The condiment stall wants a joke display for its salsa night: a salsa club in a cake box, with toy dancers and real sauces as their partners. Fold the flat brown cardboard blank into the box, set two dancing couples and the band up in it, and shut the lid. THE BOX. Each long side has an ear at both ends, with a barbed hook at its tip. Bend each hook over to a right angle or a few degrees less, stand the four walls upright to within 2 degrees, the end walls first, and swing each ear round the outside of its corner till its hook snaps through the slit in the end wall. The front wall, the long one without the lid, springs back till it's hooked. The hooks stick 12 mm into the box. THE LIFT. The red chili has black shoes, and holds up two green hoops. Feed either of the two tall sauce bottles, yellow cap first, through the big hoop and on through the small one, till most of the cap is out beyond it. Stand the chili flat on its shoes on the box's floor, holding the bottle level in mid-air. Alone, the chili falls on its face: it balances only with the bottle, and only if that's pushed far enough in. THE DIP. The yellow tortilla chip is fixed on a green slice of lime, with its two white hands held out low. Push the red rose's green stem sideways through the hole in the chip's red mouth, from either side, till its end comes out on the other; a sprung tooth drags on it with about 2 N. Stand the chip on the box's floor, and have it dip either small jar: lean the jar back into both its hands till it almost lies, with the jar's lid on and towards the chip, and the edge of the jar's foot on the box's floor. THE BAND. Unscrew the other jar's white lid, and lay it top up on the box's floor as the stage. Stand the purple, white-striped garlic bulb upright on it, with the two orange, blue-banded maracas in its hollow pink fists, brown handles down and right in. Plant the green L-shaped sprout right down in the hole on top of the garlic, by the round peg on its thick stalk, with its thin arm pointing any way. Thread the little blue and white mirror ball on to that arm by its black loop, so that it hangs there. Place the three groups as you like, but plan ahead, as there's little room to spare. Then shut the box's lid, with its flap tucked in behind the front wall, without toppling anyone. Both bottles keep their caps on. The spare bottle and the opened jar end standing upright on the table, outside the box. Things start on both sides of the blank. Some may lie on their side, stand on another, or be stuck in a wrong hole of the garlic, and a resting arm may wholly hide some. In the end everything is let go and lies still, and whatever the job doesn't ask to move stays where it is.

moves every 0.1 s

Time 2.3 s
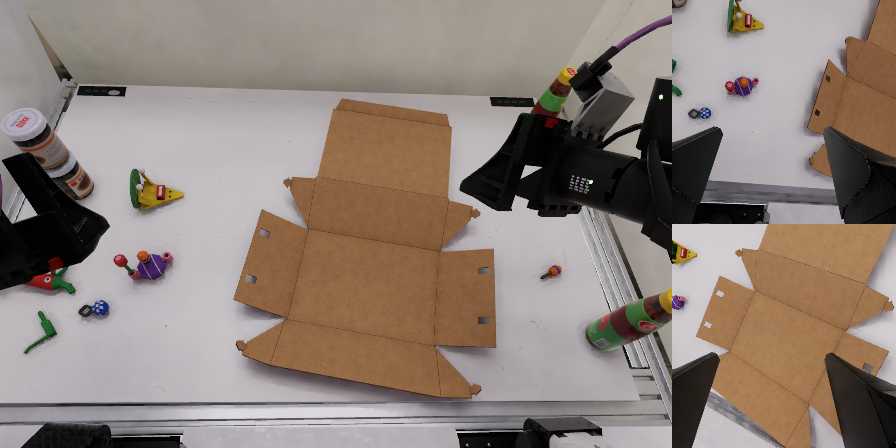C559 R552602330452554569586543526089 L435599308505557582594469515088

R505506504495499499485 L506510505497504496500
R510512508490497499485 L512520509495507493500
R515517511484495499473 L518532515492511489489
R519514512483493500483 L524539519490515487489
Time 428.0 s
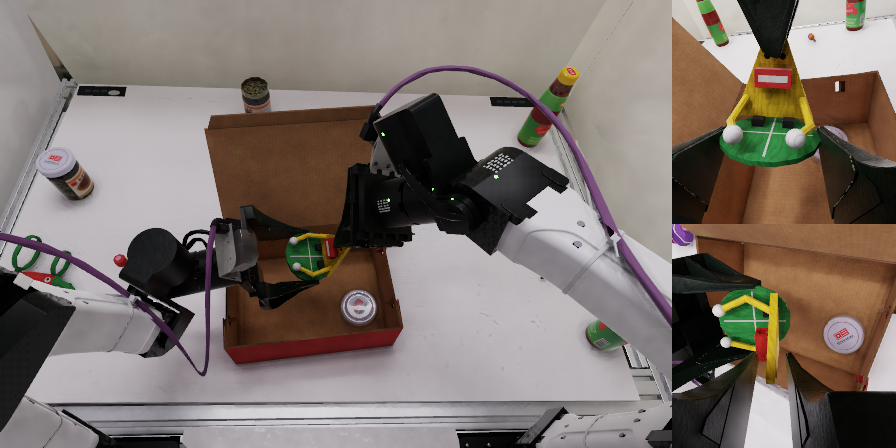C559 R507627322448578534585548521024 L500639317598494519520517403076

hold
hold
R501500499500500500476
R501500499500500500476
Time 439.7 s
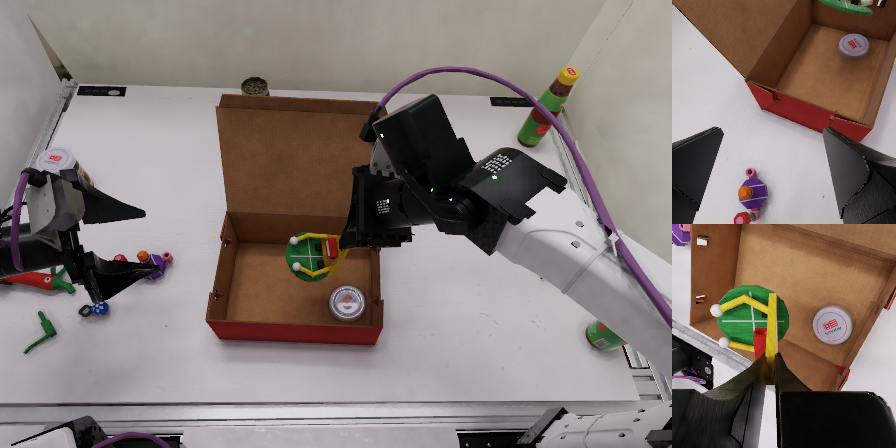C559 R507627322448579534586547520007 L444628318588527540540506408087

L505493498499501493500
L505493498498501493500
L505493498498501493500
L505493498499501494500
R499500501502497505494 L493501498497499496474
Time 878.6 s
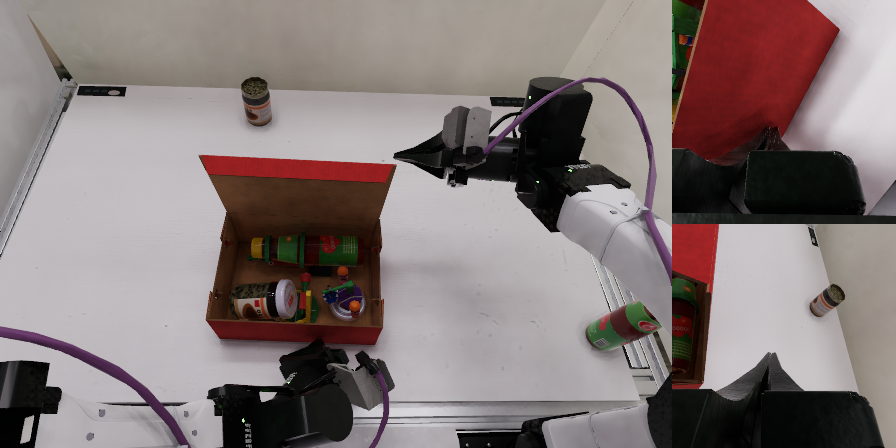C559 R525614348404519521511456589000 L503669294545552573542559431003

R486492489468491505500
R488492486468491505500
R489491483468491505500
R486491482471491505500
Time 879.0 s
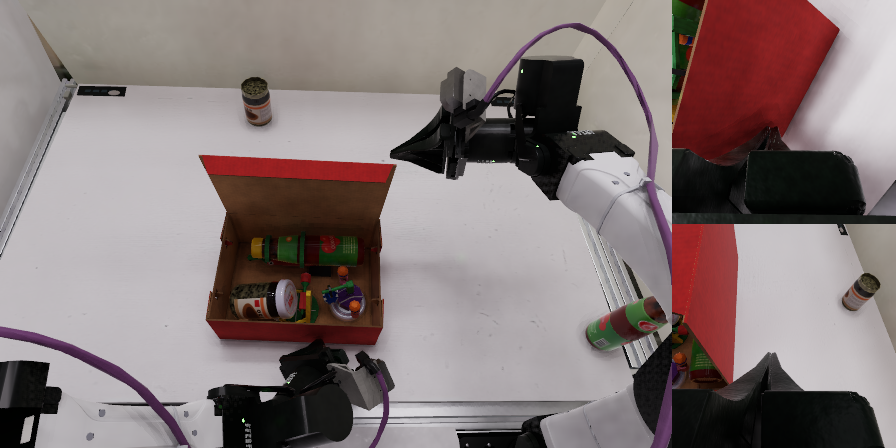C559 R524612347404522514510482598000 L503669294545552573542559431003

R484492482476492505500
R483493483481492505500
R483493486488492505500
R483491491493493505500
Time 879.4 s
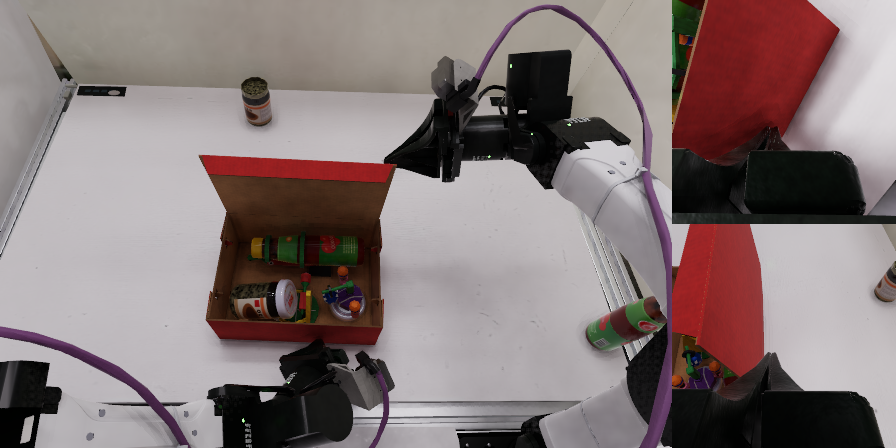C559 R521612344403523509509500600000 L503669294545552573542559431003

R483491494497493505500
R482490496499493505500
R485491498501494505500
R488492499502494504500
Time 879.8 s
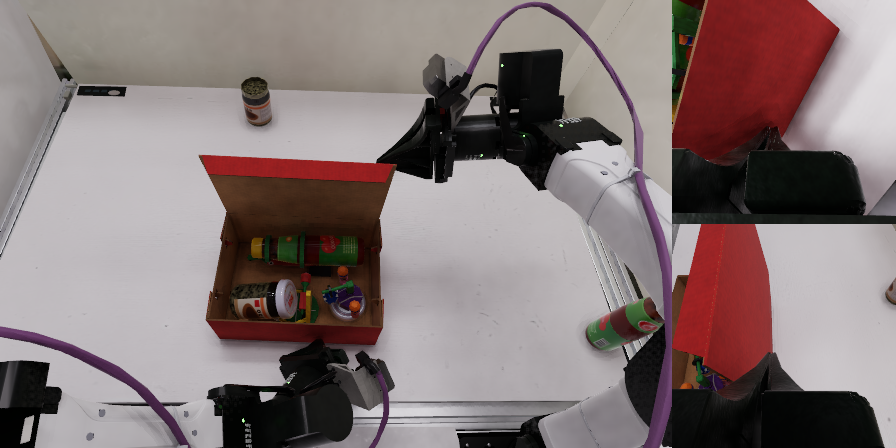C559 R518611343403523507508503600000 L503669294545552573542559431003

R491493499502495504500
R492494498502495504500
R492494498502495503500
R492495498502495503500
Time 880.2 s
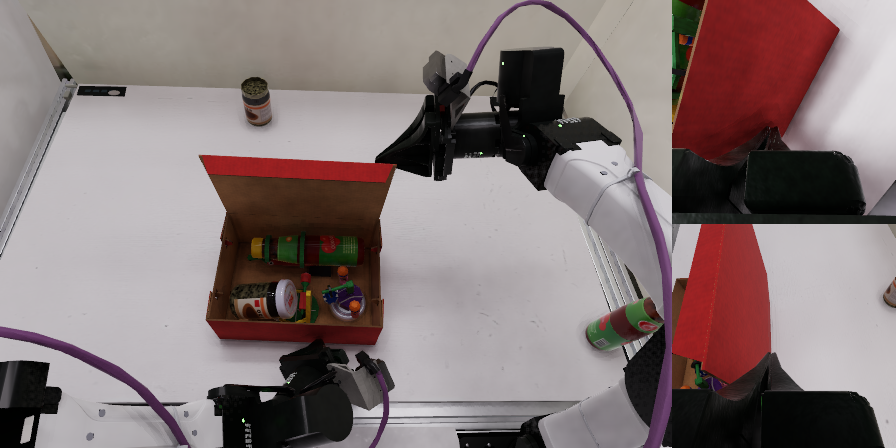C559 R518611344403522508508503600000 L503669294545552573542559431003

R493496497502494503500
R493496497502494503500
R493496497502494503500
R493496497502495503500
R493496497502495503500
R493496497502494503500
R493497497502494503500
R493496497502494503500
R493496497502494503500
R493496497502494503500
R493496497502494503500
R493496497502494503500
R493496497502495503500
R495494497502496503500
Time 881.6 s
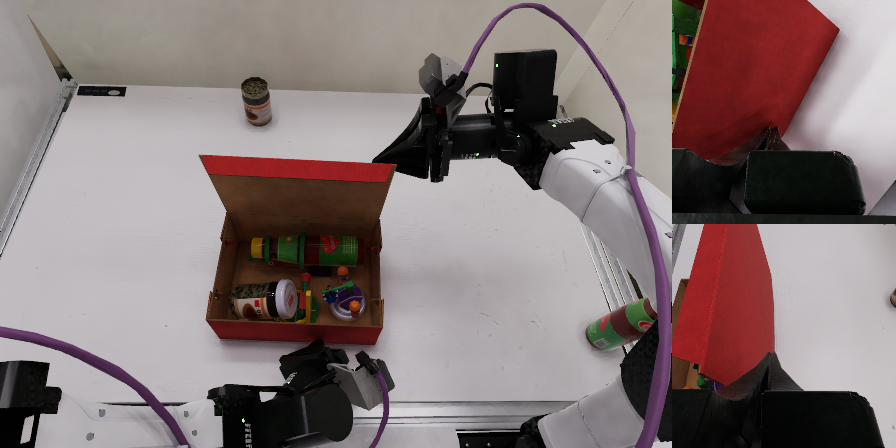C559 R517612343402521505506505600000 L503669294545552573542559431003

R497492499503497502500
R498493500503498502500
R499494500503498501500
R499495500
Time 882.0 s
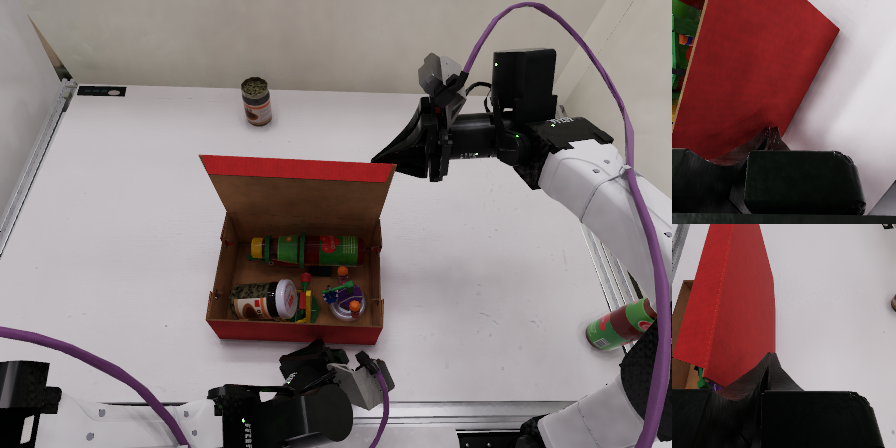C559 R517611343402520504505504600000 L503669294545552573542559431003

R499495500
R499495500
R499496499
R499497499
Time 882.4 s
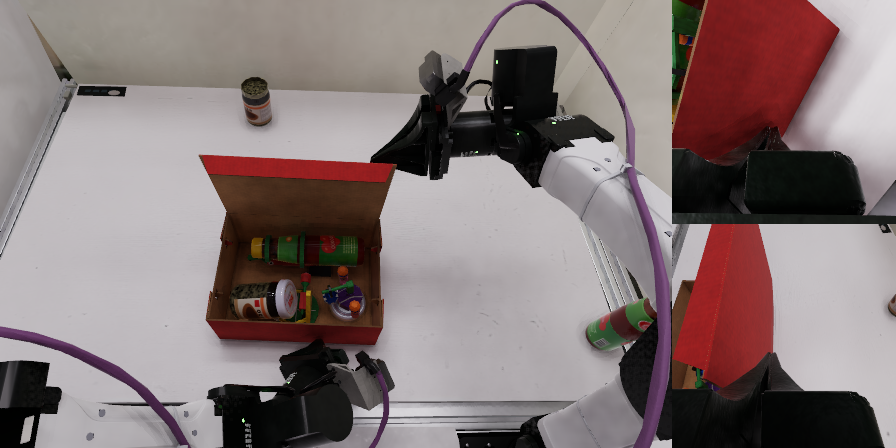C559 R516610343402520504504502600000 L503669294545552573542559431003

R499498499
R499498494
R499498489
R499499483
R499500478
R499499472501500499500
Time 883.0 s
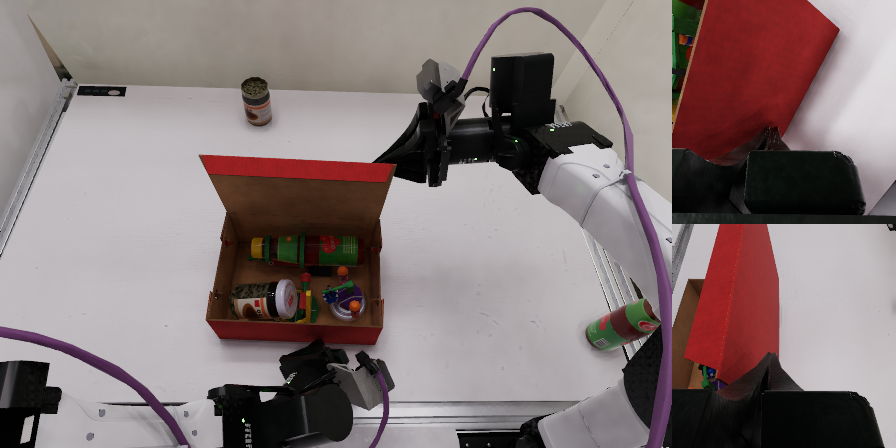C559 R516611340402520502503503600000 L503669294545552573542559431003

R499497470502501498500
R500499470501501497500
R499503466500500497500
R498508464498499496500
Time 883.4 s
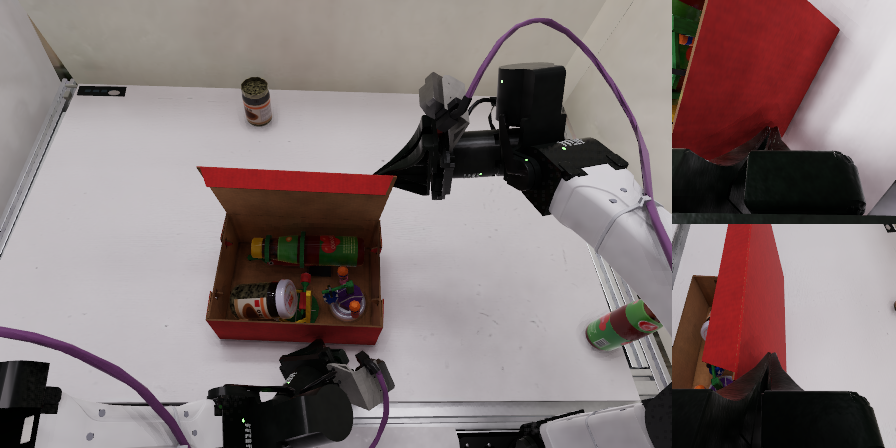C559 R516611334403522505505498600000 L503669294545552573542559431003

R497512462496499496500
R497515461495499496500
R497517461494499496500
R498519461494499495500
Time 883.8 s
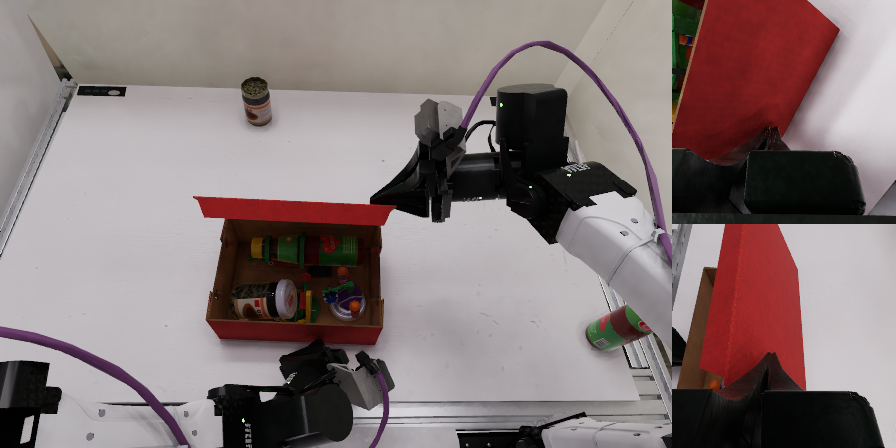C559 R516613327403526506505496600000 L503669294545552573542559431003

R498520463494499495500
R498524464493499495500
R499527464492499495500
R499529466492500495500
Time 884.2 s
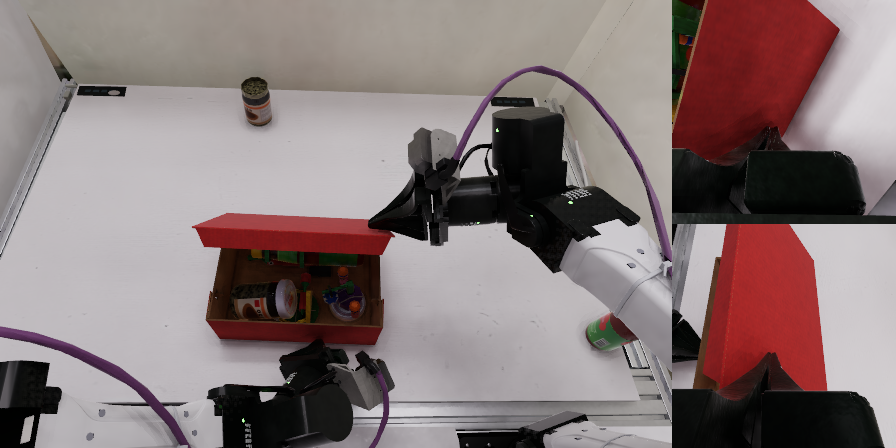C559 R515617320404529505504496600000 L503669294545552573542559431003

R499530467493500495500
R499531469493500494500
R500533470492500494500
R500535472491500494500
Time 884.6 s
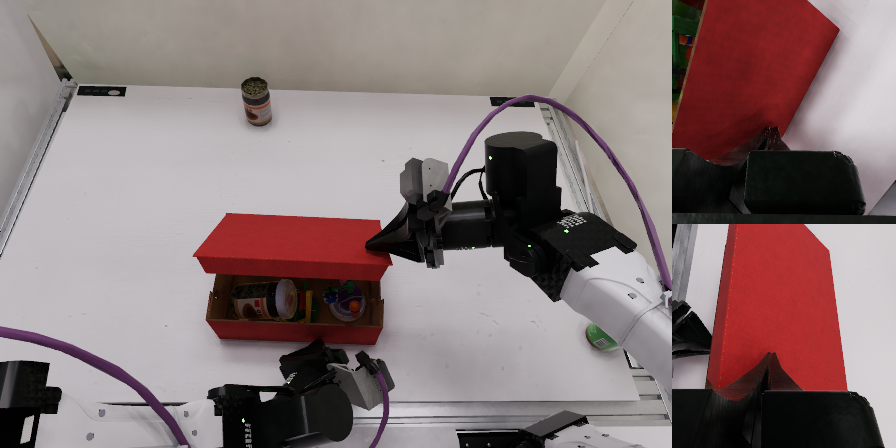C559 R514621314405532505504494600000 L503669294545552573542559431003

R501537473491500494500
R502532478491501495500
R502531480491501495500
R503529482491501495500
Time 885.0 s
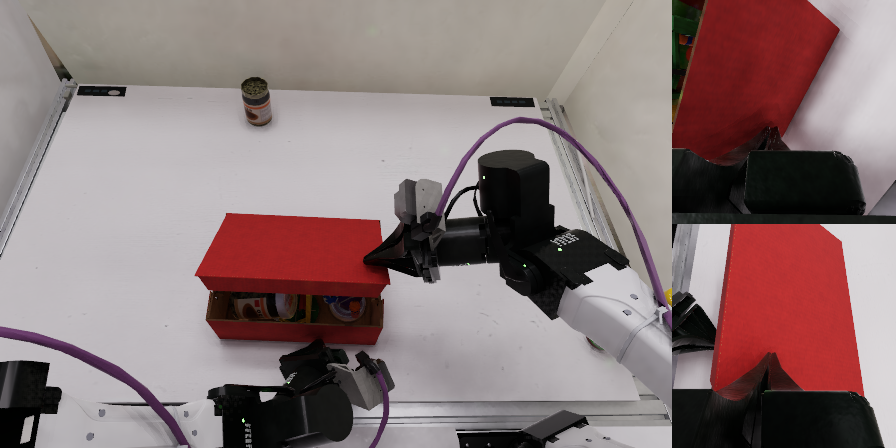C559 R514625311406533505503494600000 L503669294545552573542559431003

R503529482491501495500
R503530483490501494500
R504530483491502494500
R504530483490502494500
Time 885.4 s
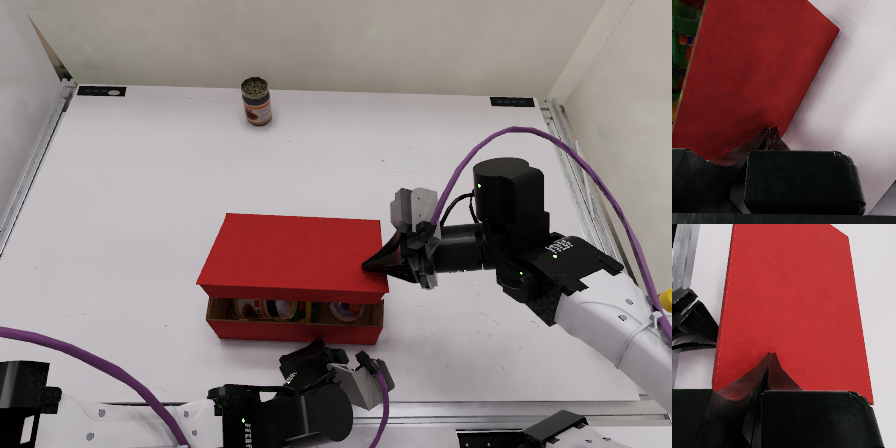C559 R513628310406534505503494600000 L503669294545552573542559431003

R504531483491502494500
R505531484490502494500
R505531484490502494500
R505528485490502495500
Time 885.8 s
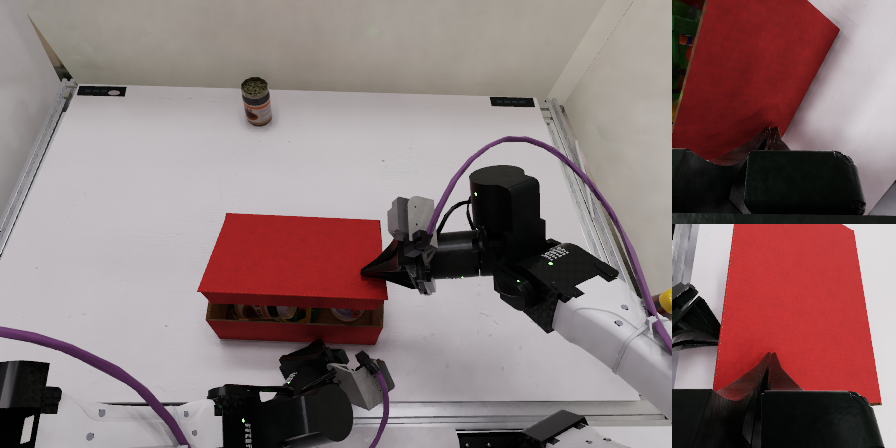C559 R513630309406535505502493600000 L503669294545552573542559431003

R505526486490502495500
R505524487490502495500
R505524487490502495500
R505524487490502495500
R505524487490502495500
R505524487490502495500
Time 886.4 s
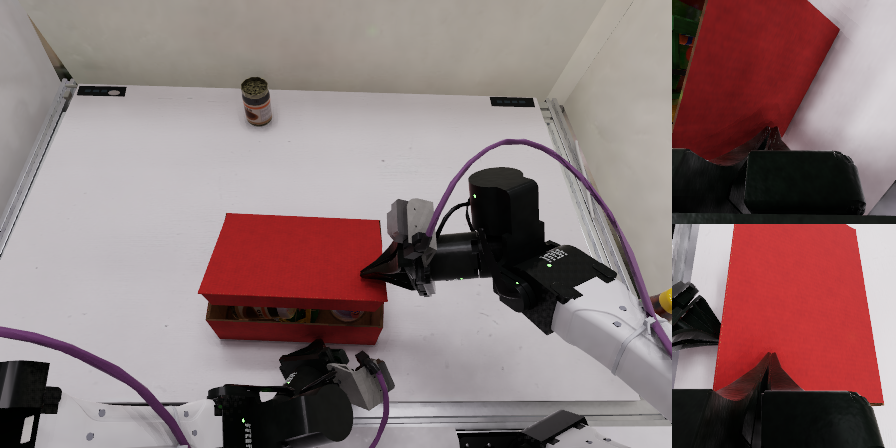C559 R513631308407535505502493600000 L503669294545552573542559431003

R505524487490502495500
R505521488491502495500
R505515491492502496500
R504508494494502497500
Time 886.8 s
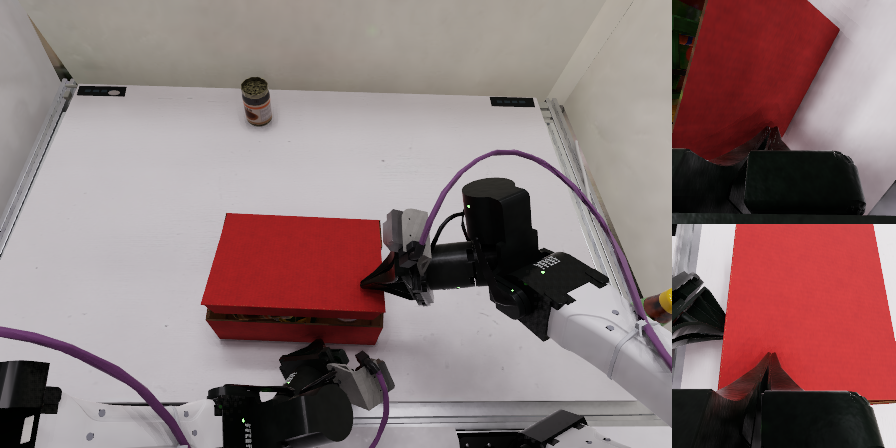C559 R513635306407538504503497600000 L503669294545552573542559431003

R504505496496502498500
R504505496496502498500
R504505497496501498500
R503504497497501498500
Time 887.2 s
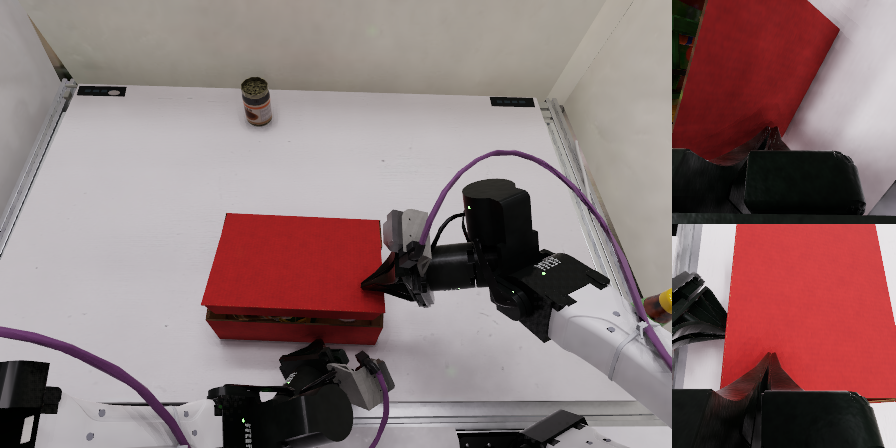C559 R514635306408538504503498600000 L503669294545552573542559431003

R503504498497501498500
R503504498497501498500
R503507497497501498500
R503510496497501497500
R503513496497501497500
R503515495497501497500
R503514496498501497500
